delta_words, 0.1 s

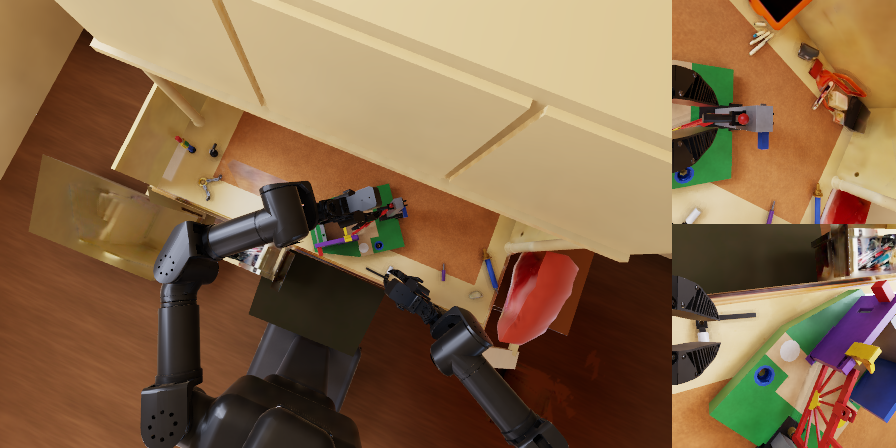R 175 1041 -47, -35 86 38, 56 -13 82, 20. L 113 917 152, 65 74 17, 23 2 -97, 20. Camera 1126, 0 99 12, 100 0 0

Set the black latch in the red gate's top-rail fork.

R left 2 down 6 near 6 ccw 2 open 1 L right 0 open 1
